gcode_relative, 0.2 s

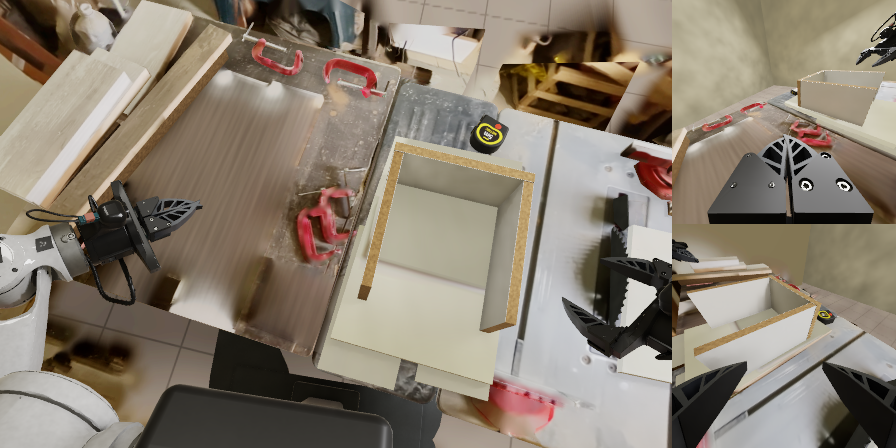R 292 -378 164, 54 62 -57, 76 -65 1, 89. L 323 232 168, 61 -72 -33, -78 -62 -9, 0. Camera 107 -28 801, 33 5 -94, 15 -99 0

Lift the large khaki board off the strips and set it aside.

T1 G91 G1 X2.0 Y1.5 Z-5.0 A0.0 B0.3 C1.1 S89.4
T2 G91 G1 X4.0 Y-10.8 Z-5.2 A0.3 B0.1 C-1.5 S0.0
